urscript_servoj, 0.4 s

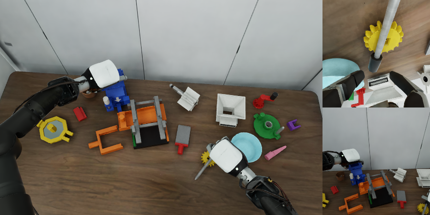R joints -12 -59 34 -19 -76 -4 -1, 402 -246 62, 58 -14 -80, 42 90 15, 39, tips -6 127 182, -7 184 178, -16 123 108, -30 128 112, -51 130 118. L joints -72 46 -77 31 35 -20 3, 608 179 139, 23 11 -97, 35 -94 -2, 91, tips 55 104 170, 52 218 160, 39 129 100, 54 131 101, 76 130 103. Camera 102 -56 1005, 44 4 -90, 8 -100 0
servoj([-0.2090, -1.0301, 0.5870, -0.3339, -1.3186, -0.0689, -0.0174]) # right
rq_move(153) # right
set_thumb([-0.006, 0.127, 0.182]) # right
set_index([-0.007, 0.184, 0.178]) # right
set_middle([-0.016, 0.123, 0.108]) # right
set_ring([-0.030, 0.128, 0.112]) # right
set_little([-0.051, 0.130, 0.118]) # right
servoj([-1.2586, 0.7989, -1.3407, 0.5343, 0.6169, -0.3498, 0.0573]) # left
rq_move(18) # left
set_thumb([0.055, 0.104, 0.170]) # left
set_index([0.052, 0.218, 0.160]) # left
set_middle([0.039, 0.129, 0.100]) # left
set_ring([0.054, 0.131, 0.101]) # left
set_little([0.076, 0.130, 0.103]) # left

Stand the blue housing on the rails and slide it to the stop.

rq_move(139) # right
set_index([-0.007, 0.183, 0.178]) # right
servoj([-1.2571, 0.7878, -1.3617, 0.5580, 0.6197, -0.3426, 0.0886]) # left
rq_move(118) # left
set_thumb([0.055, 0.107, 0.170]) # left
set_index([0.051, 0.215, 0.161]) # left
